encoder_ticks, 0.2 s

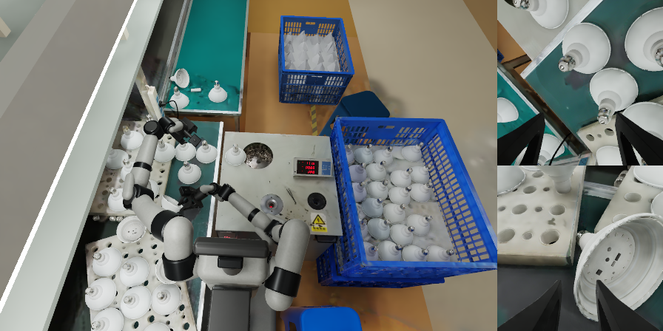R joints -11 -4 -50 -80 -14 11 -69, 307 277 137, -45 78 -44, 88 47 -7, 29. L joints -47 39 -21 -72 -32 -36 -77, 596 258 297, 27 -21 -94, -71 61 -34, 60. Camera -165 -33 1354, 51 1 -86, 5 -100 2
1918,2007,1482,1134,1893,2178,1259,29,1518,2496,1807,1227,1688,1636,1172,60

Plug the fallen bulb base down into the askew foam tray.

1933,1978,1468,1167,1873,2176,1279,27,1518,2496,1807,1227,1688,1636,1172,60
